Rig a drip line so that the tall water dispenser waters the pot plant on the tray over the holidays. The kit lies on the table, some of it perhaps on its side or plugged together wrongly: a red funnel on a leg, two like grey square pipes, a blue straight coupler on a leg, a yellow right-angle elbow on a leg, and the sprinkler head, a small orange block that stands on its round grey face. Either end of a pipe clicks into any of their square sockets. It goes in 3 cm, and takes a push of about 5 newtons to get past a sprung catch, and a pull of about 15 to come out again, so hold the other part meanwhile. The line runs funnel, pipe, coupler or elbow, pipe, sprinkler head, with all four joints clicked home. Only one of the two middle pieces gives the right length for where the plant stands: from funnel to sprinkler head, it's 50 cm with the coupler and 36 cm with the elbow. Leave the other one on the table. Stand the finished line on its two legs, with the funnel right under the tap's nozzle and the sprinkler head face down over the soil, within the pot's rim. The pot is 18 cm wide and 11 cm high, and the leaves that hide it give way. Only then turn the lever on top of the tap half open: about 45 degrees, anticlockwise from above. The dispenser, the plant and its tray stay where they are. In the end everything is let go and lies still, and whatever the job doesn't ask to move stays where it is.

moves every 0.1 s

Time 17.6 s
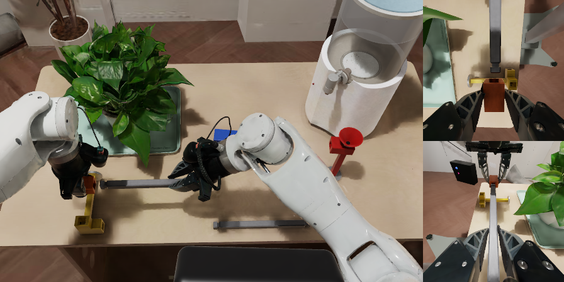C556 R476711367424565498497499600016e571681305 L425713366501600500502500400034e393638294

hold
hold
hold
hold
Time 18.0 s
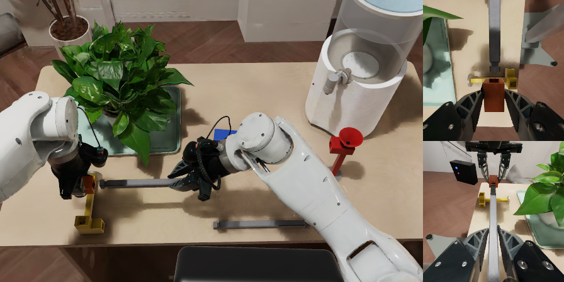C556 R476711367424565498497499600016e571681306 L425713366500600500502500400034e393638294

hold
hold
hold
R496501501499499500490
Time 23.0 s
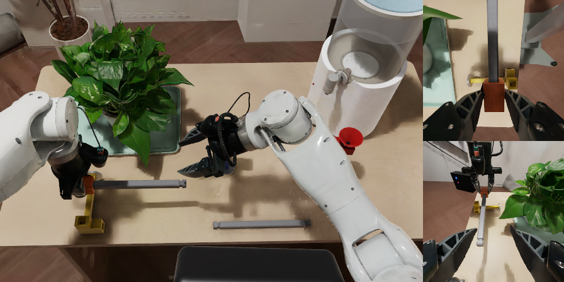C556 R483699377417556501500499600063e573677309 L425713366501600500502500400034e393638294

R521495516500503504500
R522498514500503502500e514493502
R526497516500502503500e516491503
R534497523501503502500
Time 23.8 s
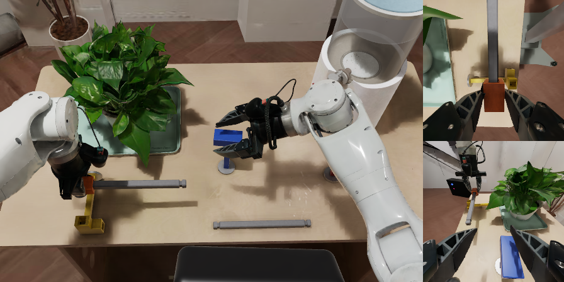C556 R504698389413549506507500600063e581673309 L425713366501600500502500400034e393638294

R523501513
R518504509500502500500e511491503
R515506508e511491502
R516509508
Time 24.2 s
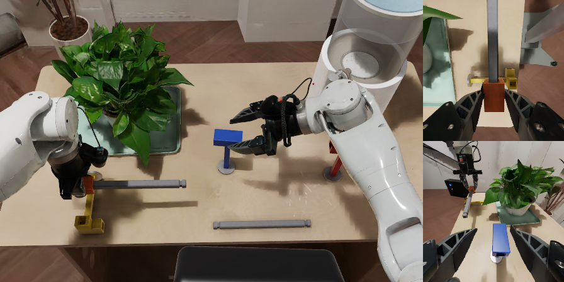C556 R511700392413549508509500600063e585671310 L425713366501600500502500400034e393638294

R512506506500501499500
R509504504
R507504503
R506503503500501499500
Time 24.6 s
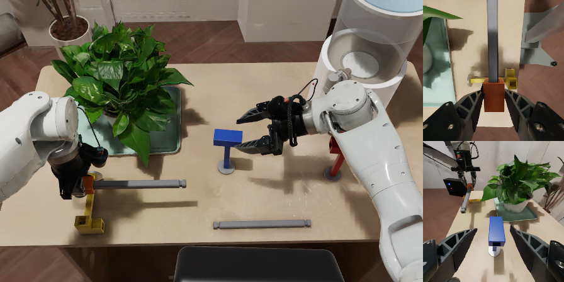C556 R514702393413549508509500600063e585670310 L425713366501600500502500400034e393638294

R506503503
R506503504e506494502
R506503504e507493502
R505502503
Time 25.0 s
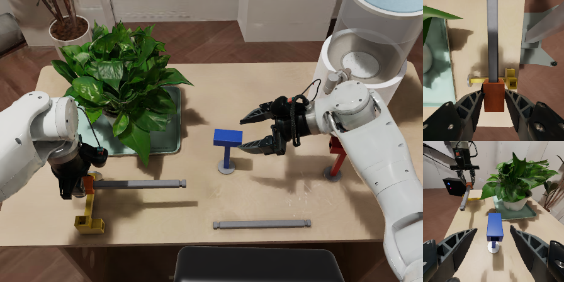C556 R517703394414550509510500599063e587668311 L425713366501600500502500400034e393638294

R502500502
hold
hold
R491505502
R482510504
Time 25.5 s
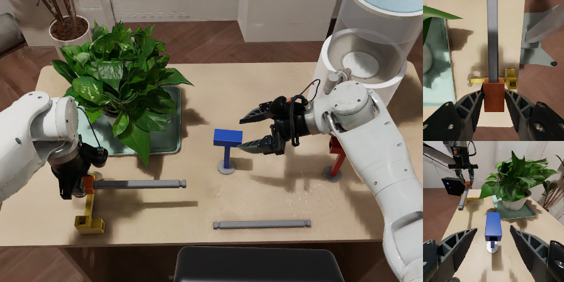C556 R515705395414550509511500599063e586668311 L425713366501600500502500400034e393638294

R478512502
R479510501
R484507501
R488505501 Le499493501
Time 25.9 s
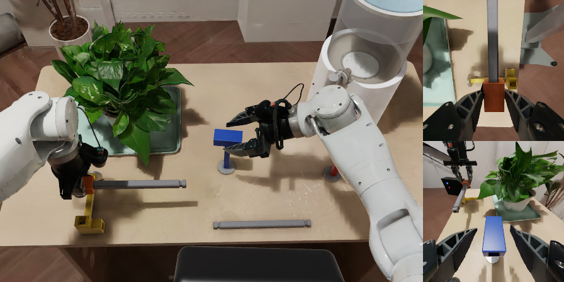C556 R508708396414550509510500599063e581669313 L425713366501600500502500400034e393637294

R494503501500500500460 Le499493501
R498501500500500500460
R500500500501500500460
R499500500501500500467
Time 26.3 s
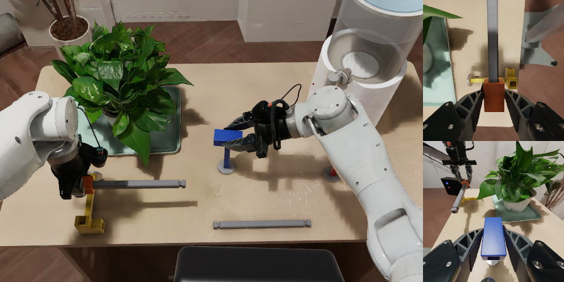C556 R507709396414550509510500599034e581669313 L425713366500600500502500400034e393636294

R499500500500500500467
R500500500500500500467
R499490494 L507491506500502500490
R499479489 L514482512498504499490
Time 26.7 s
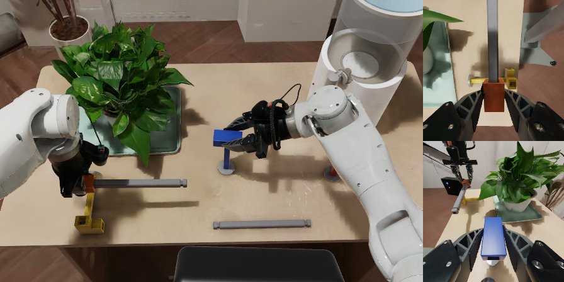C556 R507706394414550509510501599034e582670312 L426711367501600499501499400034e393636296

R501480478501498501490 L518479516499504499490
R504488470501498502490 L516480516
R505495469500498502490 L514483513501502499490
R504497480 L509488509e504487510
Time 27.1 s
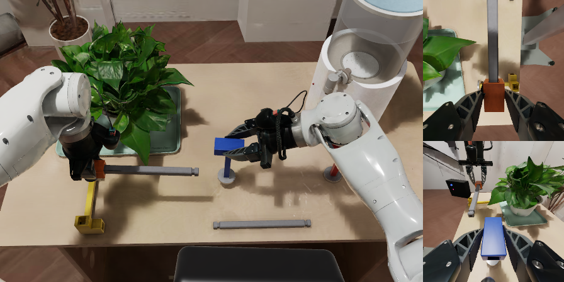C556 R507701384413548507508500600034e589673305 L433704372502600499497499400034e396635302

R502497484 L507490507e503485508
R501496484500499501490 L505491506500502501490
R501497484 L507492506
R501497488500499501490 L506493505501501500490
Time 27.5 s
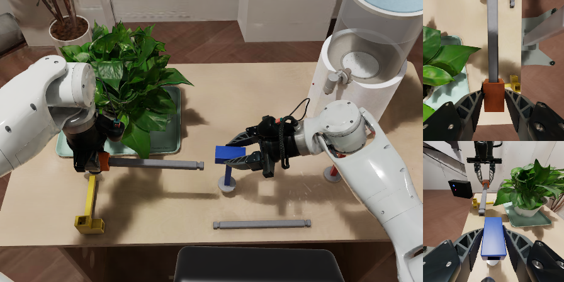C556 R507700378412547506506500600034e592674301 L435700374502600499495500400034e398631304

R500497491 L505495504
R500498492 L504495504e502487504
R500498492500499501490 L505494504501502500490e502485505
R501498493 L501496503
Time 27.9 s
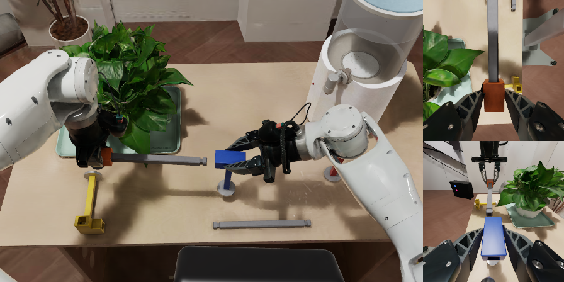C556 R507700375412547505506500600034e594675299 L437698376502600501495501400034e398628306

R501497493 L503497502
R500497494 L504497502
R500499497 L502498501
Le501492501
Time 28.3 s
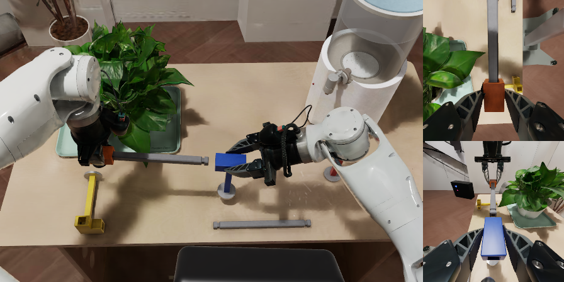C556 R507699373412547504505500600034e595675297 L438697376502600501494501400034e399627306

Le501493501
hold
hold
hold
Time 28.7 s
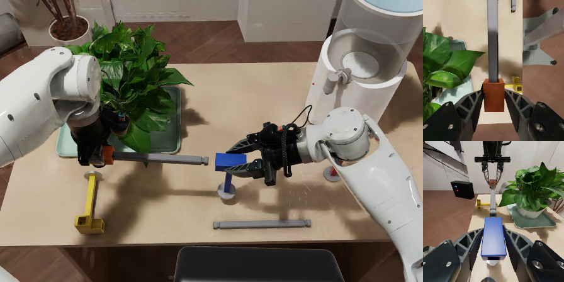C556 R507699373412547505505500600034e595675297 L438697376502600501494501400034e399626306

hold
hold
hold
hold
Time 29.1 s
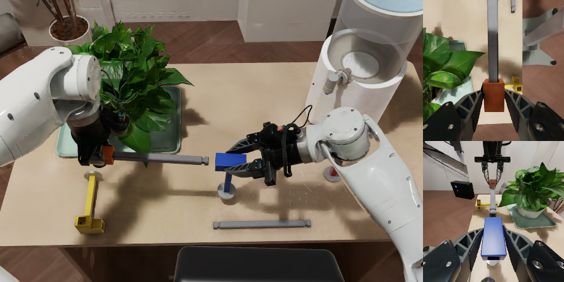C556 R507699373412546505505500600034e595675297 L438697376502600501494501400034e399625307

R496499500
R492498499499499501490
R493498499
R495499500
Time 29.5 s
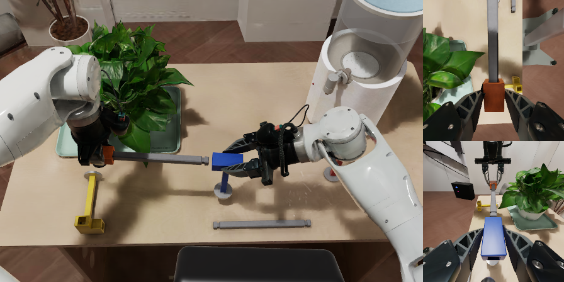C556 R506699373411546504505501600034e594675298 L438697376502600501494501400034e399625307

R496500500
R494500500
R493500500
R492500500
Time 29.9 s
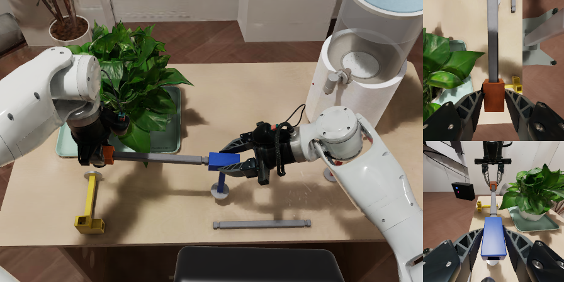C556 R503699373411545504505501600034e593675299 L438697376502600501494501400034e399625307

R492500500
R494499500
R496499500
hold
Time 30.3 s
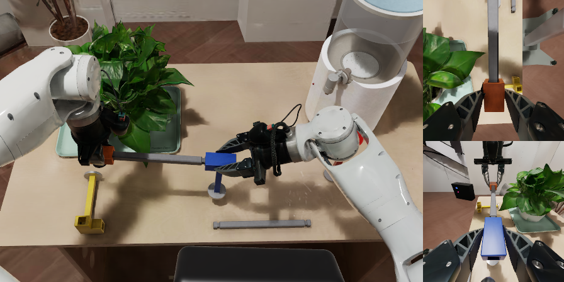C556 R502698373411545504504501600034e592676299 L438697376502600501494501400034e399625307

hold
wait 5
R496500500
R492500500
R493500499501500501490
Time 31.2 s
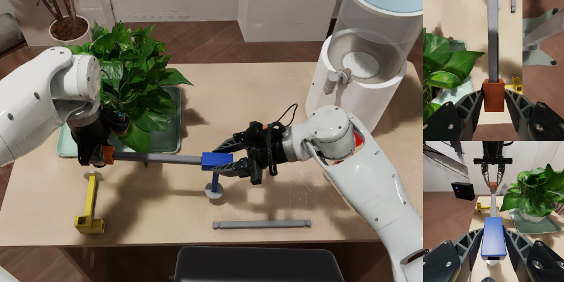C556 R500698373411546504505501600034e591676300 L438697376502600501494501400034e399625307

R494500499
R493499498
R491499498
R493500498
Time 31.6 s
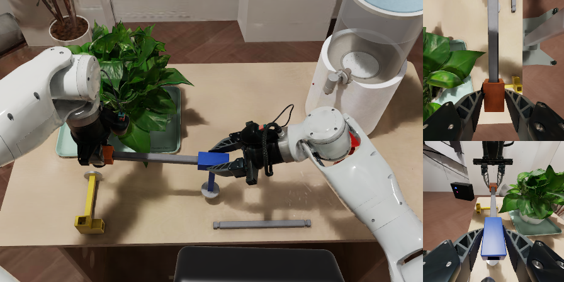C556 R498698373411545504505500600034e590676300 L438697376502600501494501400034e399625307

R495500499
R495499500
R496499500
hold
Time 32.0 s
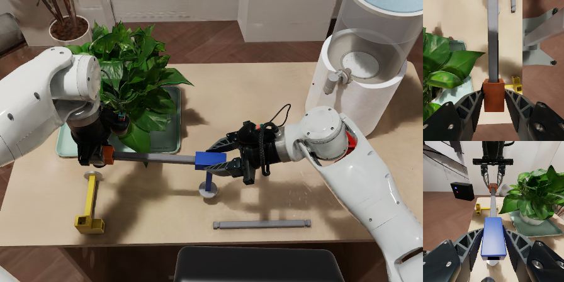C556 R496698373411545504505500600034e589677300 L438697376502600501494501400034e399625307

hold
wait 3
L500500500500500500530
L500500500500500500530
L500500500500500500525
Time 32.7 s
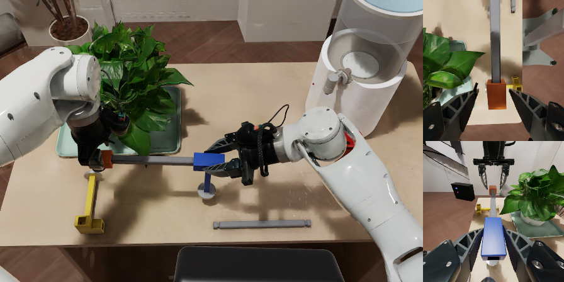C556 R495698373411545504504500600034e589677301 L438697376502600501494501400059e399625307

R502500501 L499500501500500501507
hold
hold
hold
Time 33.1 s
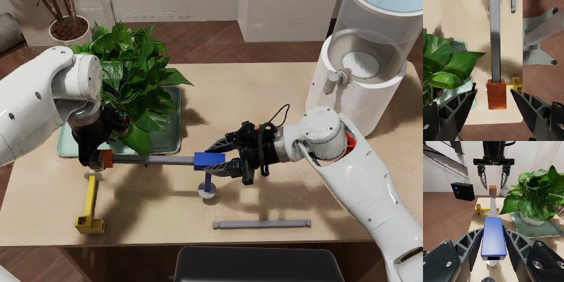C556 R496698373411545504504500600034e589677301 L438697377502600501493501400063e399625307

L498487499
L499474499
L500474502506501498492
L501482502510503497492
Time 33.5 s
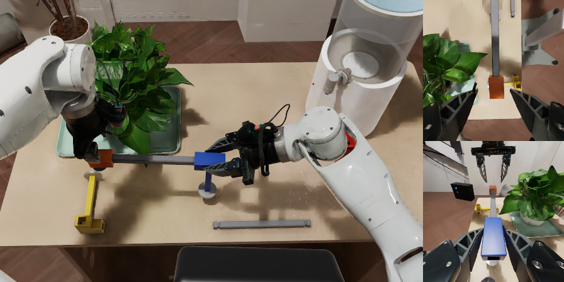C556 R496698373411545504504500600034e589677301 L438689377503600505493505400058e397623304

L503492499513504496495e486496473
L506497499517505495500e484499467
L506503494517505496500
L510505493516505496500
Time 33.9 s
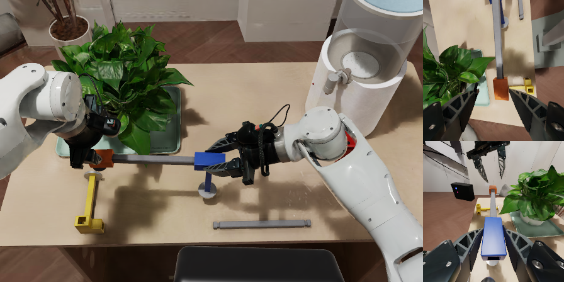C556 R496698373411545504504500600034e589677301 L440688377511595529488530405056e391624291

L515506493517506495500
L517505493517506495500
L519506490516505495500
L522508489516505495500
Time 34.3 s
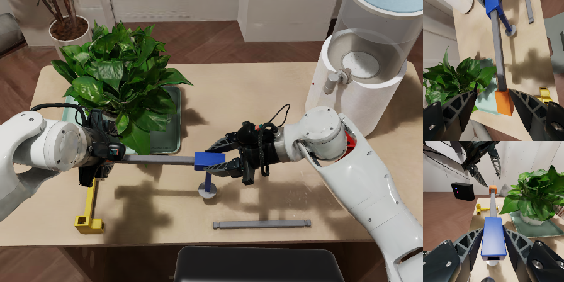C556 R496698373411545504504500600034e589677301 L447689375521583551485555418056e387627278

L525509488516505496500
L527510488516506496500
L530510488516506495500
L531511487516505495500
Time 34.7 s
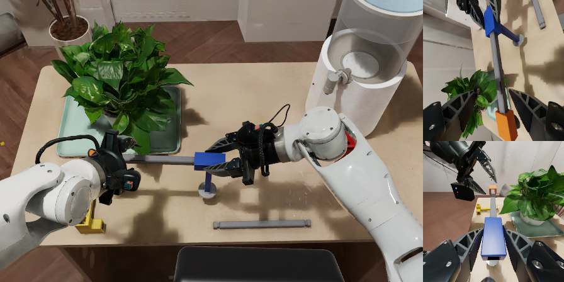C556 R496698373411545504504500600034e589677301 L457691372531565569485576436056e386628271

L533512486516505495500
L534512486515506495500
L535512487515506496500
L534512489515505496500
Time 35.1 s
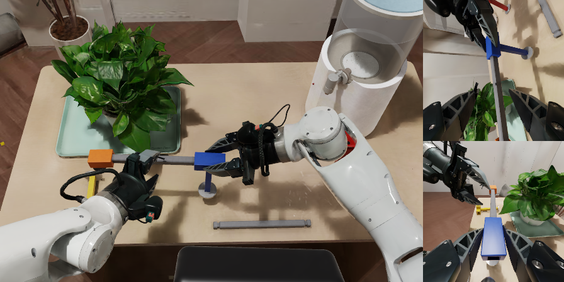C556 R496698373411545504504500600034e589677301 L471693368541542581487590459056e387630275

L521510491507504497500
L517510493507503498500
L519505497512503497500
L520510494508504498500
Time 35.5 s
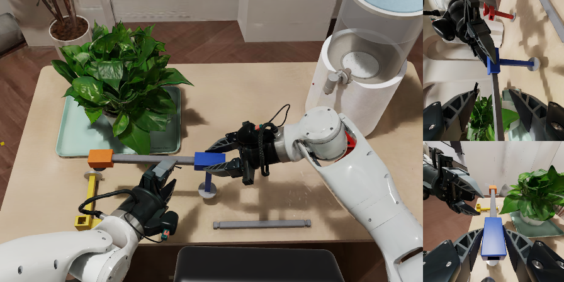C556 R496698373411545504504500600034e589677301 L479695366546528584490596473056e389635284

L514507496508503498500e505517511
L513504498509503498500e505517509
L510504499507502498500
L509502500506502498500
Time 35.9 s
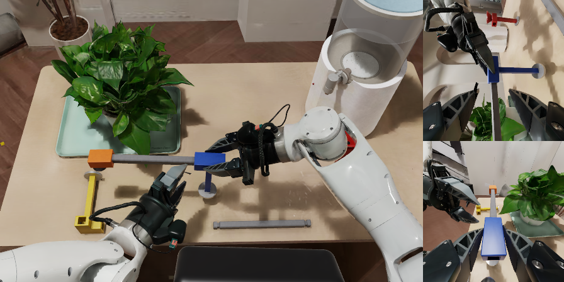C556 R496698373411545504504500600034e589677301 L483697365550518585492598484056e391640288

L507502500505502499500
L506502500507502499500
L507502500510503498500
L507504500510504497500
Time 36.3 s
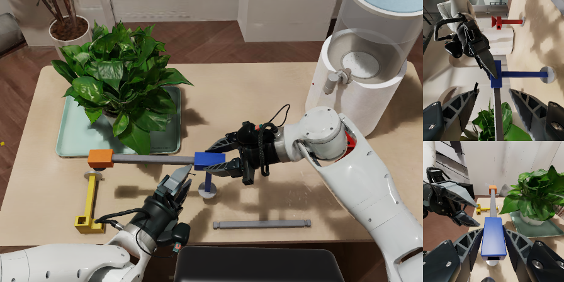C556 R496698373411545504504500600034e589677301 L487696365554505584495600498056e393644291

L505504501506503498500
L502503501
L501500500
hold
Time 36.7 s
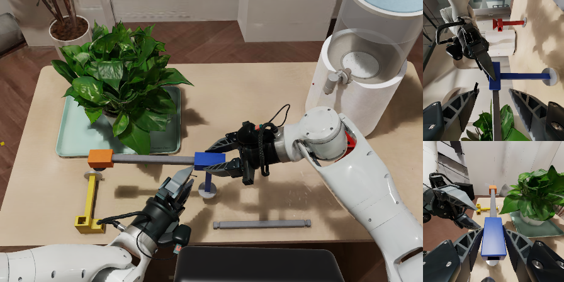C556 R496698373411545504504500600034e589677301 L487697366555501583496600501056e395647293

hold
L505500507501499500500
L509501515
L511501519
L510500519
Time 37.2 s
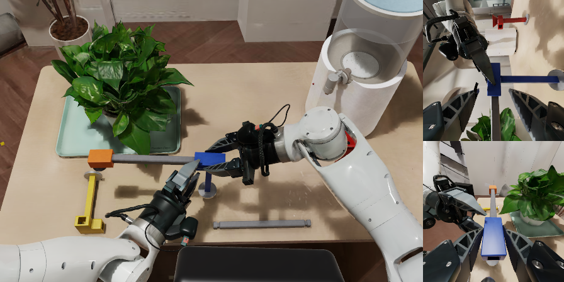C556 R496698373411545504504500600034e589677301 L491698371555501584496600501056e397649297

L508499515
L506500511
L503500506500500501460
L501500502500500501460
